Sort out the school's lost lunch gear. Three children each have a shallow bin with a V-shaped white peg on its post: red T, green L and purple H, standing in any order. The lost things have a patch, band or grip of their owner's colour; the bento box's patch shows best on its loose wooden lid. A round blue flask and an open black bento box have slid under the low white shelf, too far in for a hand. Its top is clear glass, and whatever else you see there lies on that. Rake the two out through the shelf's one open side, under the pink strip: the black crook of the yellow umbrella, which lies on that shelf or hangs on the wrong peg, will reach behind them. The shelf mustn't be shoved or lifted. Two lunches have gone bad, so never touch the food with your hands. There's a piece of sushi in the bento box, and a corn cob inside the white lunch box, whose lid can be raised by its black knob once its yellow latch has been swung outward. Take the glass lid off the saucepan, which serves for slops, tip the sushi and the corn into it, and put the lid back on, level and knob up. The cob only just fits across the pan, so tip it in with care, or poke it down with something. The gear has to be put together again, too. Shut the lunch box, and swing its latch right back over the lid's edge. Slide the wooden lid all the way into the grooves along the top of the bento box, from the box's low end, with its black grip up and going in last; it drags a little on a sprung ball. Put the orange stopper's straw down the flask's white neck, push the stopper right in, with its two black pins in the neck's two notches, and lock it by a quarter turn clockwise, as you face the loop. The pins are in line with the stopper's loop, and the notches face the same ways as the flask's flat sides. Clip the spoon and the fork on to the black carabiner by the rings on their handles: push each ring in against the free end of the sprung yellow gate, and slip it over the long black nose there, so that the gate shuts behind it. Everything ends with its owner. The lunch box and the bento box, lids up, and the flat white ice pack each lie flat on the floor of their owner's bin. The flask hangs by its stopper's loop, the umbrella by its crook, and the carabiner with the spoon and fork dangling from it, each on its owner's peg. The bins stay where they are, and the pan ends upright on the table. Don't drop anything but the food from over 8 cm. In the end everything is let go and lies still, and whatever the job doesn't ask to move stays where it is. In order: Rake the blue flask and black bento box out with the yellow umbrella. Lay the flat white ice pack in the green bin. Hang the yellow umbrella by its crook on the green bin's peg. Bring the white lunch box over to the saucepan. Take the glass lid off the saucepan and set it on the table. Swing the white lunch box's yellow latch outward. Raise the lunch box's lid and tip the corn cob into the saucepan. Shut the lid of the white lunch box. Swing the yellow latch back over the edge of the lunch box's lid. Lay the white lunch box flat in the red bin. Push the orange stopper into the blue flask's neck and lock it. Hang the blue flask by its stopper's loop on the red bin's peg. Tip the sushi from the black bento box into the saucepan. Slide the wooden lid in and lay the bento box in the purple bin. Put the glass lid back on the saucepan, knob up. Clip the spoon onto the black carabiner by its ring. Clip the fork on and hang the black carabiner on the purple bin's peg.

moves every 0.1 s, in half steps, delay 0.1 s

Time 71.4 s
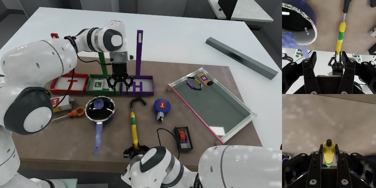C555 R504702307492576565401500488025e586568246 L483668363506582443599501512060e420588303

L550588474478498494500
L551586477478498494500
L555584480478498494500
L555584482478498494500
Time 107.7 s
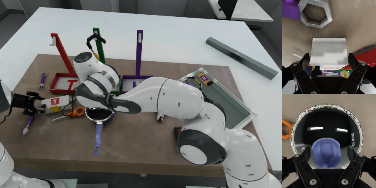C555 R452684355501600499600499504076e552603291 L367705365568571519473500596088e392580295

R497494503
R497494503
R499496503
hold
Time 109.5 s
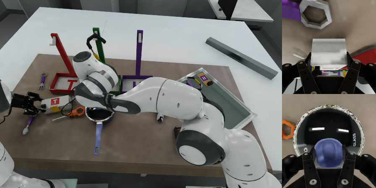C555 R451683355500600500600500504054e551604291 L366705365568571519473500596073e392580295

R502500499500500500460 L502498499500500500460
R502500499500500500460
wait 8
R502472499 L500486500
R502442499 L500474500
R509426494 L500464500
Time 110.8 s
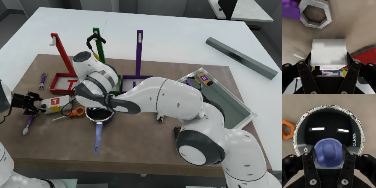C555 R451683355501600500600499504054e551603291 L366705365568571519473500596073e392579295

R513414488 L502452499
R523428471 L504442500
R534446456 L505436502
R552468436 L505438502
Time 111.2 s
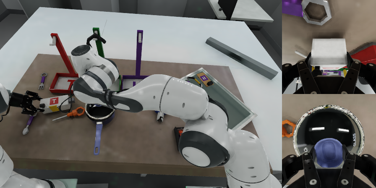C555 R453674355501600501600499504054e553600289 L366701365567572518474499597073e392578293

R568480423 L505444502
R577486413495500504490 L507450501
R566484424496502506490 L507460501
R568484423496504506490 L507462501
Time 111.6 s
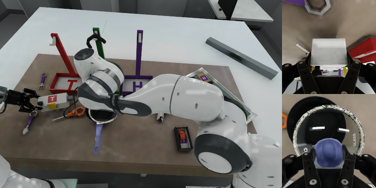C555 R461673348503600501600497506054e560591284 L366696365568571519474499597073e391576288

R569484421496504506490 L504462500
R572486415497504508490 L504460500
R558484429497504508490 L504462500
R561486426497504508490 L503456503
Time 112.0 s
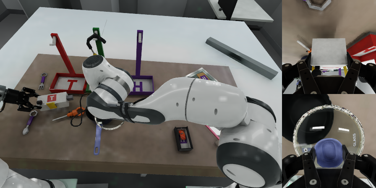C555 R470673339504600501600496506054e568581277 L366693365568571518475499597073e390575285

R565488425497504508490 L503454503
R555490433497502508490 L503454503
R551492439497502508490 L503450503
R542492444497502510490 L503444503
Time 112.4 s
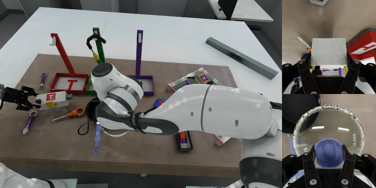C555 R479674331504600501600496505054e574575270 L366690365568571518475500597073e389574282

R540500445497502510490 L501440504
R540508445497500510490 L502438506
R535526452497500510490 L502440506
R529540458497500510490 L500444506
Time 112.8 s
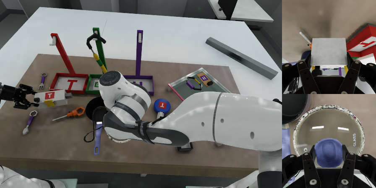C555 R485677324504600500600496504054e579572264 L366685364568571518475500597073e387572277

R517552472497500510490 L500452506
R505558481497500510490 L499460507
R497560488497500510490 L499468507
R491558493497500508490 L499474507
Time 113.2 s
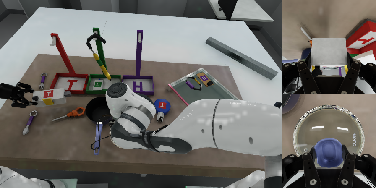C555 R490686320504600501600496505054e580571263 L366681364568571518474500597073e385571273

R487542499499502507490 L499476507
R484538502499502507490 L499478507
R483532507500502506490 L499478507
R486530508 L499478507
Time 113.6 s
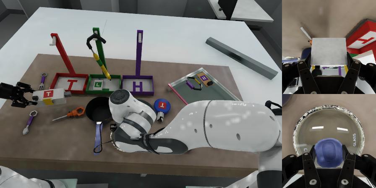C555 R490695319503600499600497505054e578572265 L366681364568571518474500597073e385571272

R487522510 L500480506
R489518511 L500486504
R489514511 L501494504
R490512513
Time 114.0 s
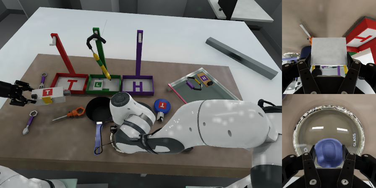C555 R489699318502600498600498505054e577573267 L366678365568571520473500596073e384571269

R490506513 L501506502
R490508513 L498508501
R487508512 L497508499
R487508512 L495508498
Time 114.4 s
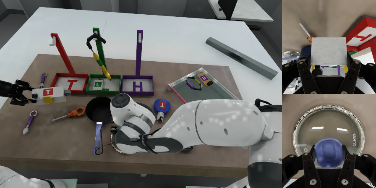C555 R490702319502600498600498505054e576574268 L367677365568571519473499596073e384571269

R489506511 L495508498
R489502511 L495508498
R489500511 L495508498
R489500511 L495508498
R489500511 L497506499
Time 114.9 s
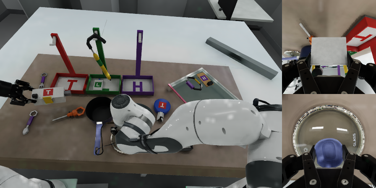C555 R489703319502600498600498505054e576574269 L367677365568571519473499596073e384571269

R491500510 L497506499
R494498507
R495496504
R497496503
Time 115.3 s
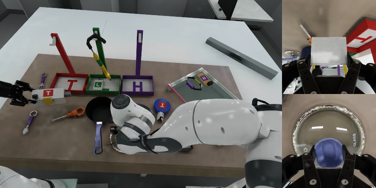C555 R489703320501600500600499504054e575575269 L366679365568571519473500596073e384571270

R496498501 L501496502
L501496502
L501496502
L501496502
L501496502
L501496502
L501496502
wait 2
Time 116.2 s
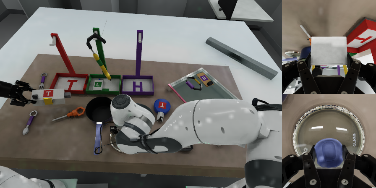C555 R488703320500600500600500504054e575575269 L366679365567571519473500596073e384571270

hold
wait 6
R502498499499500498534
R502498499499500498534
R500498500500500500534
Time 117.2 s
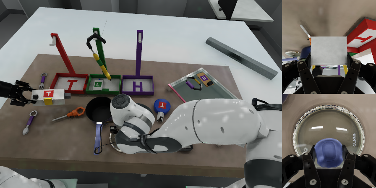C555 R488703320500600500600500504057e575575269 L366678365568571519473500596073e384571270

R499500498500500500528
R503504497500500500515
R504504494
R504504494
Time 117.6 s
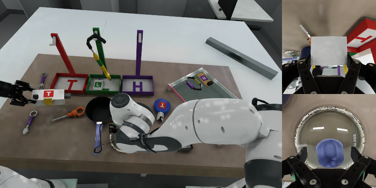C555 R488702321500600500600500504088e575575269 L366678365568571519473500596073e384571270

R505504496
R505504496
R505504496
R503504497
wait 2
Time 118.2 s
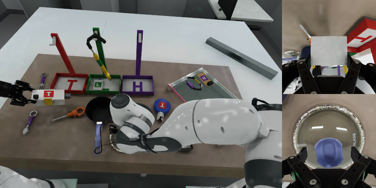C555 R488703320501600500600499504088e575575269 L366678365568571519473500596073e384571270

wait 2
R498468501 L525488497501504493490
R498438501 L547478494501508487490
R498424501 L556474495502510484490
R503408503496502501500 L571466493503512481490
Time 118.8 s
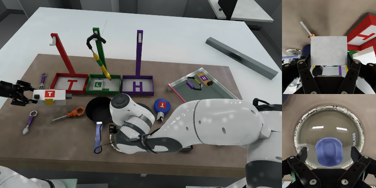C555 R488701320501600500600499504088e576574268 L370677365571568517475501597073e384571270

R505404502493506503500 L579460492505514481490
R504424499491506506500 L566464493504510483490
R507438506483512511500 L574464490504510483490
R512450513477520518500 L583466486503510481490
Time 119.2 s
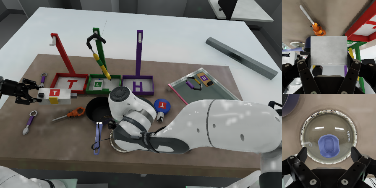C555 R488690322500600501600500501088e579572264 L379672364577562514482501598073e384571269

R512462514478518515500 L574474485502508484490
R513468521479518517500 L586478483502508484490
R510472515477518518500 L594482482500506485490
R506474509479516517500 L588484482501504487490
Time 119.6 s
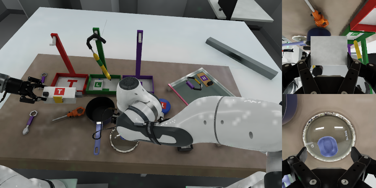C555 R490686325493600494599506489088e582571263 L388668364582556510488500599073e384570266

R507474512478518520500 L595488479500502489490
R508472514477522522500 L598494480499500492490
R508472514478520522500 L592496483497498493490
R511472517478520522500 L598496482497496493490
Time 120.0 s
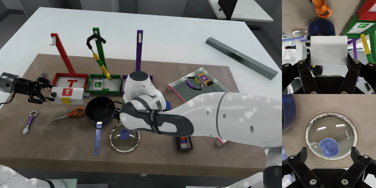C555 R491685328485598487597512477088e583571264 L400666362585552507492499600073e383570262

R511472517477522522500 L602498481495496493490
R507472512478520522500 L594498482496496495490
R508470514477520524500 L598498480496496495490
R508470514477522524500 L600498480495496493490
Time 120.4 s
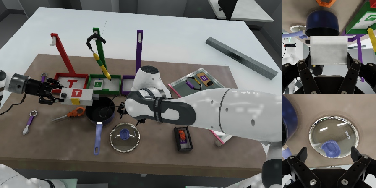C555 R493684331475595481592516464088e584571265 L413665361587550506494498600073e382570258

R507472512479520523500 L591500479496496495490e492502464
R509472516479522523500 L594500477496496495490e494502468
R507472517478522526500 L597502478496496495490
R506472515480520525500 L584502479494496496490
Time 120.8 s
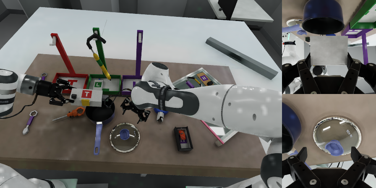C555 R495683335465591476585519451088e585571266 L427664359588547505495498600073e382570255

R507474519479522528500 L586502478494496496490
R508474520479526528500 L590502477494496496490
R504476516482520525500 L574502479495496498490
R506476519481524527500 L565512478495496498490
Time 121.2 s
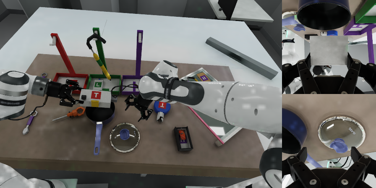C555 R497681338454585473575521438088e587571267 L439664358589545505496498600073e383569254

R504474522480526530500 L555522480495496498490
R507472527477532533500 L541538484495496498490
R511472532475534534500 L531552486
R510470537475534534500 L519564488
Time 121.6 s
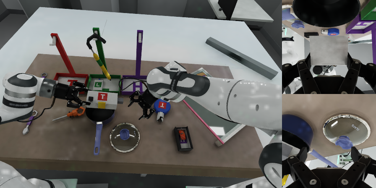C555 R499679342442577473563521425088e588571268 L446665357590543504496499600073e383569255

R509470538475534536500 L510574492
R507470540475534536500 L503576497496498506490
R506472541475536536500 L502574499496498506490
R506474543477536535500 L502566499498498505490
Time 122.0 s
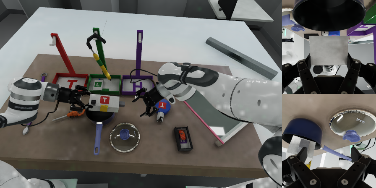C555 R502677347429566476545516412088e590571270 L448671355591542505495499600073e385569258

R505474545477536535500 L502558499
R505472545477536535500 L501552497
R505470545479538534500 L498554494496500506490
R499474546479536534500 L498554494496500506490
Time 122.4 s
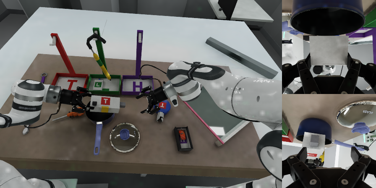C555 R504676352417554482526508404088e591572272 L448675356591542506494498600073e387569262

R491476542478536532500 L497554493496500506490
R470486533485528527500 L499552492496500506490
R457494526491518521500 L499548492496502506490
R448498521498512516500 L499546492496502506490
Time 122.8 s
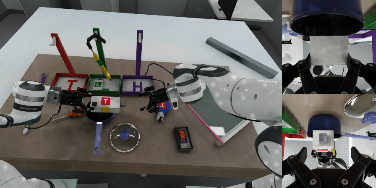C555 R504675356410543491510500401088e591572273 L448677356591541506494498600073e388569263

R454494519501508513500 L499542492496502506490
R455494522504508509500 L499542492494502507490
R458490525506506509500 L501540491495502509490
R460490529506506509500 L501540491495502509490
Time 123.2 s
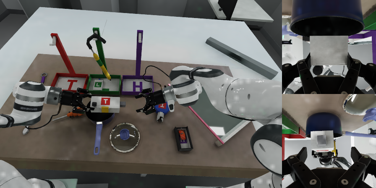C555 R499677354409541491508497400088e590573275 L448677356591541506494498600073e388569264

R460490529506506510500 L501536493497502508490
R462492530506506510500 L499530496499500507490
R467492530506506510500 L497520499
R467492530507506508500 L497508499
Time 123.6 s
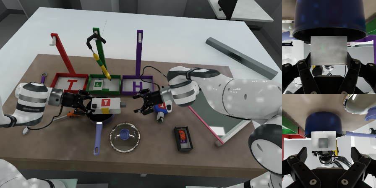C555 R496678354409541491508496400088e589574276 L448682355590544505495500600073e390569266

R467490530507506508500
R469488530508506510500 L500494500
R473486528508506510500 L500492500
R477486529508506510500 L500492500
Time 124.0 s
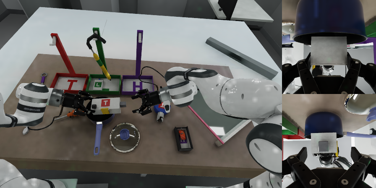C555 R494679354409541491508496400088e588574277 L448683355589545505495500600073e390569267

R481486529508506510500 L500492500
R481484529508506510500 L500492500
R481484529508506510500 L500492500
R484488526506504509500 L500492500
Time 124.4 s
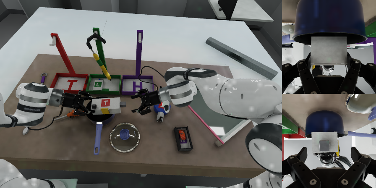C555 R493678355409540492507497400088e588574277 L448683355589545505495500600073e390569267

R488494518504502505500 L500492500
R493498509 L502492499
R497500503 L501492497
L503494497
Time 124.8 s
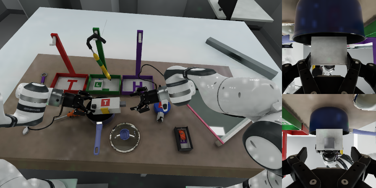C555 R492677358407538494506500400088e588575279 L448683356589545505494500600073e390569267

L503494497
R503496497 L505494496
R503496497 L503494497
R503496497 L503494497
R503496497 L501496497
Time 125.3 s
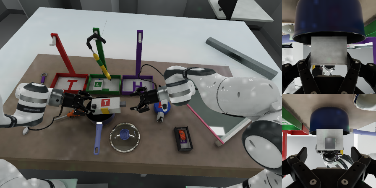C555 R491678358407537495506500400088e587575279 L448683356589545505494499600073e390569266

R503496497
R503496497
R503496497
R503496497
R503496497
R503496497
R503498497
R503498497
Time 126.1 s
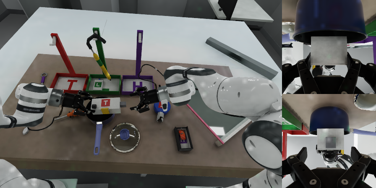C555 R491677358407537495506500400088e587575279 L448682355589544506494499600073e389569266

R503500497
R503502497
R503502497
R503502497
R503502497
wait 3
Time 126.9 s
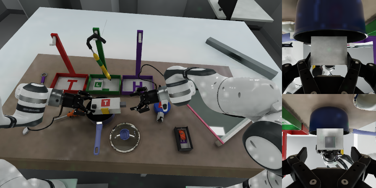C555 R491677358407538494506500400088e587575278 L448682355590544506494499600073e389569266

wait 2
R488502498
R477504496501500497500
R464508495
R453512495
R445516498
R444520505
R442524510
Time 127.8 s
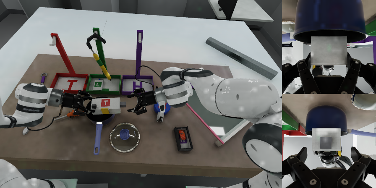C555 R487678355408539494507501400088e586575278 L448682355590544506494500600073e389569266

R442528517
R450526520
R452526521
R455524522
